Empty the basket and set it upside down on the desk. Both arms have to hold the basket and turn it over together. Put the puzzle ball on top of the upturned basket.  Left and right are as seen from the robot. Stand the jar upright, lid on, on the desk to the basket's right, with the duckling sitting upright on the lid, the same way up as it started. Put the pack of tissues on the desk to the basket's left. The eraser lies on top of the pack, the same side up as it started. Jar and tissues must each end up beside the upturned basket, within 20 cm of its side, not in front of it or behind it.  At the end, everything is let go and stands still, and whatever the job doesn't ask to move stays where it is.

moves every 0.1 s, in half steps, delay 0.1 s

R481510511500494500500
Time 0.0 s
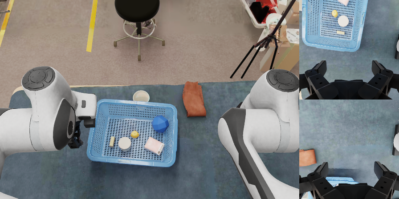C564 R568711320500600497497497400085e566623205 L441707325502600501504501400085e442624205

R461522519500490500500
R443532529501486502500
R443534532501486502500
R446532532501486502500
R443532532500486500500
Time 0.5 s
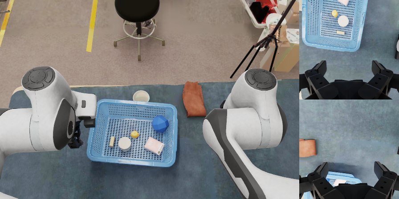C564 R558717326500600497508497400085e567620212 L441707325502600501504501400085e442624205

R442532533500484500500
R442530533501484502500
R443530532501486502500
R445530531501486502500
R443532532500486500500
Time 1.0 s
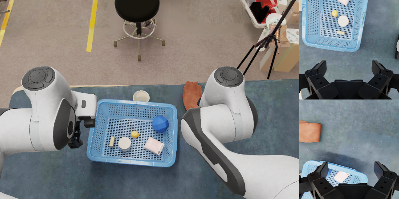C564 R543725333500600498522498403085e566617226 L441707325502600501504501400085e442624205

R442532533501486502500
R443532532501484502500
R443532532501484502500
R443530532500486500500
R444530533500486500500
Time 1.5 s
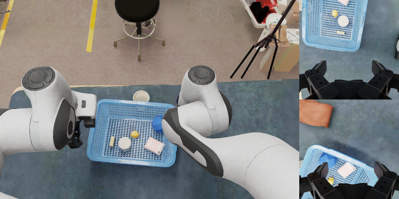C564 R528733340500600499536499407085e563616240 L441707325502600501504501400085e442624205

R468518521500492500500
R473516517500492500500
R474514516502492499500
R464520520502492499500
R476518515
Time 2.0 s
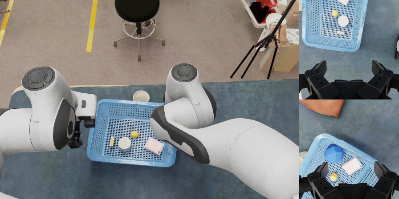C564 R519738345500600500544500410085e560617250 L441707325502600501504501400085e442624205

R485510513500496500500
R486506512500494500500
R485508510
R486510509500496500500
R488508507
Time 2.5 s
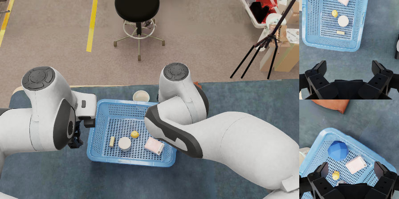C564 R515741348500600500548500412085e559618256 L441707325502600501504501400085e442624205

R486508509
R488508510502498499500
R492506506
R494502502
R498500501
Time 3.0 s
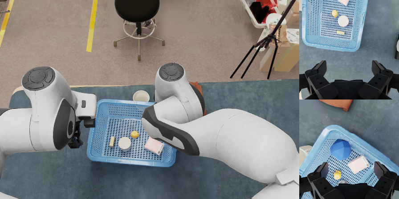C564 R512742349500600500550500413085e557618259 L441707325502600501504501400085e442624205

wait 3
R494512505498486491500
R489522509496474483500
R482530513493472480500
R483528514492472481500
R486524512490472479500
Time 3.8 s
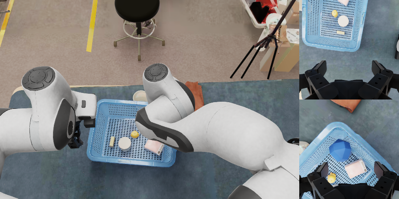C564 R510747350512599498564491423085e555621266 L441707325502600501504501400085e442624205

R483524511490472479500
R482526513490472479500
R485526513489472481500
R485524513487472482500
R485524513487472482500
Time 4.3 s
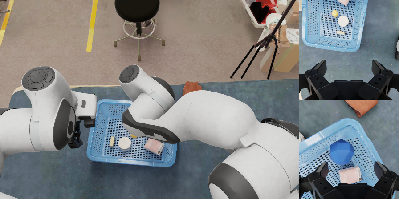C564 R506754353530595495578472444085e548627278 L441707325502600501504501400085e442624205

R485524513485474482500
R483526511485474482500
R483522511485476482500
R488518510487480485500
R491514508488486489500
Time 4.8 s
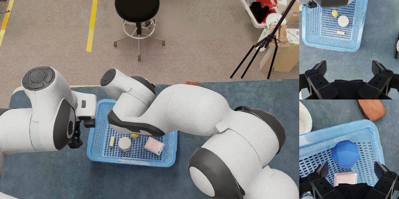C564 R502760355547588492582453468085e541636287 L441707325502600501504501400085e442624205

R495506507493492495500
R495506504493492495500
R493508504492490494500
R491512505491490492500
R492514506491490492500
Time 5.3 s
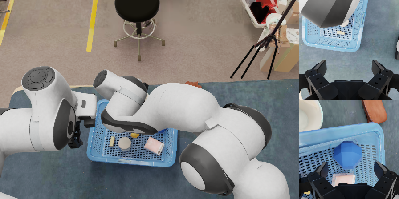C564 R501762356553584490582446479085e537641291 L441707325502600501504501400085e442624205

R494508505492490494500
R494502502496494495500
hold
hold
hold
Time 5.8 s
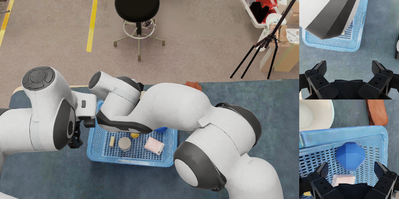C564 R500764357557581490580442486085e535645294 L441707325502600501504501400085e442624205

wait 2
R513518497
R525534495
R530546496
R523538496
R516526497
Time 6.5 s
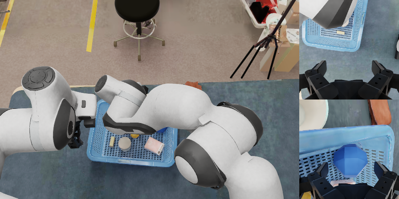C564 R505770356557581490580442486085e536646295 L441707325502600501504501400085e442624205

R509516498
R509516498
R509514498
R509516498
R506512501
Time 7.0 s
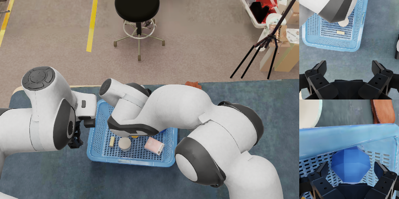C564 R507774355557581490580442486085e536647296 L441707325502600501504501400085e442624205

R506512501
R507512499
R509514498
R504510499501502502460
R502504499501500502460
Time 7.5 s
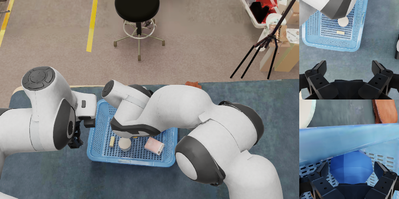C564 R509777355557581490580442486083e536647296 L441707325502600501504501400085e442624205

R502504499500500500460
R502502499500500500460
R499502498500500500460
R499502498500500500460
R490474501500500500460
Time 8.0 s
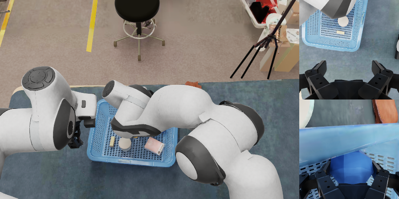C564 R509777355557581490580442486068e537646295 L441707325502600501504501400085e442624205

R481448503
R481420503501500504490
R488418502501500510490
R498426501500500513490
R503456500499500508490
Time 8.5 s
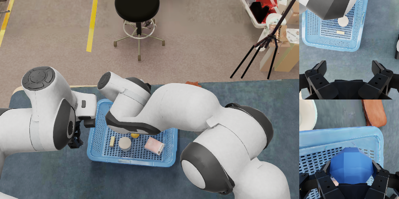C564 R506762357553584491583446485068e539640291 L441707325502600501504501400085e442624205

R516460500501500510490
R533456499502500512490
R535452502502500512490
R544458500502500512490 L515516503500504500489
R544476497500500513490 L529534504500508500489
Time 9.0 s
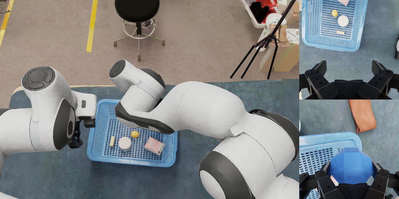C564 R512751358546589493587454484068e547631283 L442707325502600501504501400084e441624206

R568478503502500514490 L545550507500510500492
R573476507502500514490 L546554508500510500500
R565490503502500514490 L547550510500510500500
R565502503500500513490 L548552507500512500500
R569508508502498512490 L546552508501512502500
